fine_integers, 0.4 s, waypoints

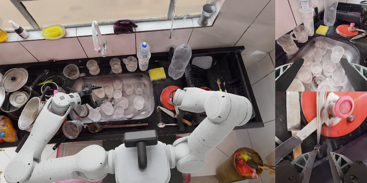R 277 -300 66, 6 -24 -97, 85 -50 18, 26. L 382 188 184, 39 -72 -57, -88 -47 0, 82. Camera -7 5 1182, 35 -1 -94, -8 -100 -1
27736,-29967,6639,25258,14168,-1001,2650,38182,18773,18352,20820,-12518,10879,8216

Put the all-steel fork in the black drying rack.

27883,-29609,1570,25227,14255,-957,2700,38198,18772,18332,20821,-12519,10881,8198
